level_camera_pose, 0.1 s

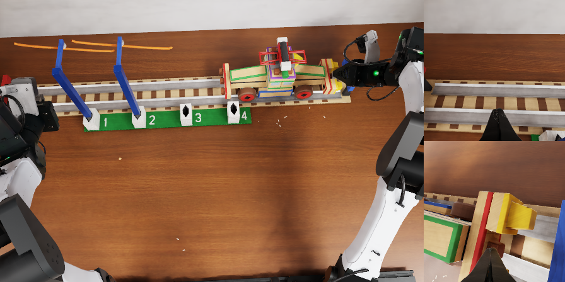R 337 813 524, -58 68 45, 81 52 27, 0. L -413 747 409, -11 45 89, 99 2 12, 0. Camera 899, 0 93 37, 100 0 0
R584703381442568545581552527000 L397687352489545589599502512000

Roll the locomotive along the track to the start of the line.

L397694351491547588599499511000
